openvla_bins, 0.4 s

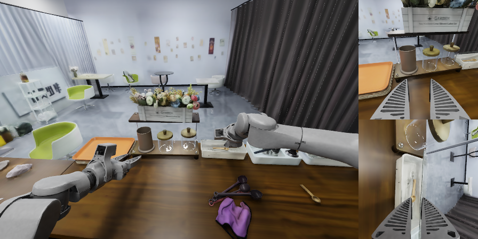R 256 125 802, 4 34 94, 1 -94 34, 24. L -209 172 655, 24 -1 97, 97 10 -24, 52. Base. Camera 609, -2 -89 -46

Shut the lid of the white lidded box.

128 140 128 137 127 128 53 128 128 128 128 128 128 111 128 128 128
